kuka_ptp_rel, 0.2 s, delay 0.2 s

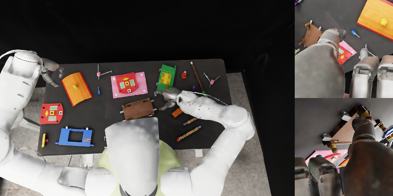R joints 92 -42 -44 85 -69 -17 10, 444 -124 41, -12 48 -87, -97 -23 1, 81, tips -52 -46 203, -50 -139 202, -20 -74 103, 1 -77 96, 20 -84 87. L joints 144 -57 -56 77 -89 45 24, 477 389 320, -28 4 -96, 96 1 -28, 41, tips -47 69 201, -46 120 202, -20 74 102, 0 76 96, 18 82 86. Camera 58 -20 1217, 33 -2 -94, -3 -100 1

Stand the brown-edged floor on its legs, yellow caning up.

R: PTP_REL {A1 -0.39, A2 0.32, A3 0.01, A4 -0.13, A5 -0.02, A6 -0.34, A7 -0.22}
R: GRIP(83.7)
L: GRIP(39.9)
